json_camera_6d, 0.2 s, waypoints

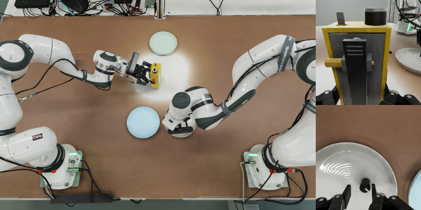R 101 96 1053, 3 34 94, -99 12 -1, 40. L -13 -161 1109, 93 31 21, -23 92 -33, 71. Camera 1055, -1 -35 -94
{"right": {"position": [0.101, 0.096, 1.053], "rotation": [0.113, 0.933, -0.342, -0.993, 0.117, -0.008], "gripper": 0.040}, "left": {"position": [-0.013, -0.161, 1.109], "rotation": [0.294, -0.253, -0.922, -0.232, 0.917, -0.326], "gripper": 0.071}}

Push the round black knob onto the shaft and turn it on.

{"right": {"position": [0.094, 0.106, 1.061], "rotation": [0.104, 0.929, -0.355, -0.995, 0.100, -0.031], "gripper": 0.040}, "left": {"position": [-0.014, -0.136, 1.116], "rotation": [0.318, -0.257, -0.912, -0.241, 0.909, -0.340], "gripper": 0.031}}
